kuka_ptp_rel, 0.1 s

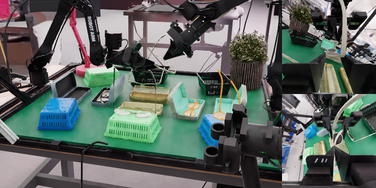R joints -18 91 62 -21 -27 15, 55 -49 160, -25 69 -68, 85 -18 -50, 0. L joints 20 119 36 80 33 -28, 66 3 125, -21 -98 -3, -85 17 50, 38. Camera -1178 -266 485, 91 23 -35, 25 -97 0

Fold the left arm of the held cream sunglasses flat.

R: PTP_REL {A1 0.08, A2 -0.08, A3 -0.24, A4 0.17, A5 0.17, A6 -0.07}
L: GRIP(0.0)
